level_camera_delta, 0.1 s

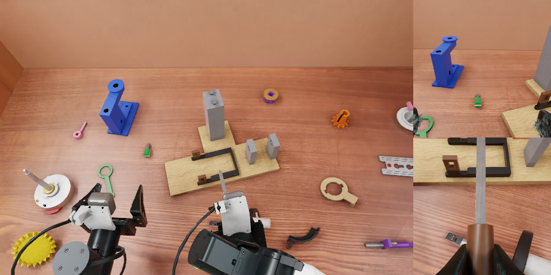R 17 627 144, -12 73 68, 98 -3 20, 19. L -230 579 201, 6 14 99, 100 0 -6, 92. Camera 754, -5 87 49, 100 6 0

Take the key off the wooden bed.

R515487523495497499481 L500500500
